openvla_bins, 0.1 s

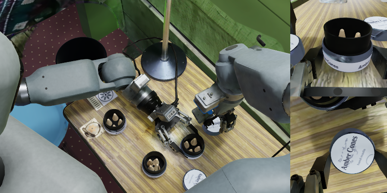R 196 75 1017, 0 45 89, -51 -77 39, 61. L 131 141 989, 70 71 -6, -69 65 -32, 62. Camera 960, 0 -45 -89

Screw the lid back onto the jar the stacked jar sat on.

128 127 121 128 122 117 126 128 128 128 128 128 128 129
